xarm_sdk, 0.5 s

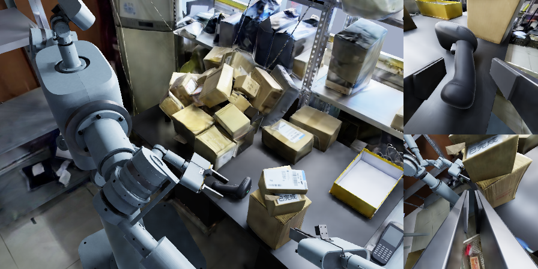R 396 -544 255, -2 83 -56, 89 -24 -39, 8. L 401 -162 34, 59 -67 -46, -75 -66 0, 76. Camera -76 -810 1089, 37 63 -68, 86 -50 0
right.set_servo_cartesian([396.5, -544.3, 255.4, -145.5, -47.2, 48.4])
right.set_gripper_position(78)
left.set_servo_cartesian([400.6, -162.3, 34.1, 179.5, -62.8, -48.3])
left.set_gripper_position(731)

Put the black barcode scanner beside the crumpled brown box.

right.set_servo_cartesian([396.4, -544.4, 255.3, -145.5, -47.2, 48.4])
right.set_gripper_position(65)
left.set_servo_cartesian([409.9, -166.2, 30.2, 179.0, -63.1, -47.4])
left.set_gripper_position(235)
